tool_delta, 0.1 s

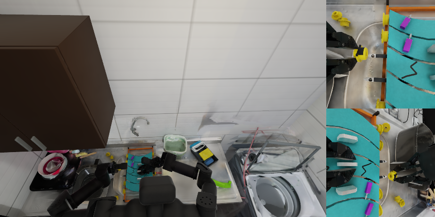R -166 1269 483, -71 70 -6, -9 0 100, 20. L -365 1283 510, 0 94 33, 10 33 -94, 20. Camera 1352, 2 72 70, 100 -3 0

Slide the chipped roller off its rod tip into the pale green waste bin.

R504499484500500500502 L539491458497515502480
